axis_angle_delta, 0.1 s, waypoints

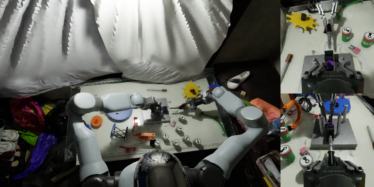R 476 -291 64, 0 77 -64, 100 0 0, 17. L 471 -139 91, 10 -63 -77, -99 0 -13, 19. Camera 14 46 1230, 46 -3 -89, -8 -100 0

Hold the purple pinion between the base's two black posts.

right position: 0.0 -0.1 0.0; rotation: 0.15 0.21 -0.97 0.6; gripper: 0.0
left position: 0.3 0.0 0.2; rotation: -0.98 0.15 -0.16 0.8; gripper: 0.0
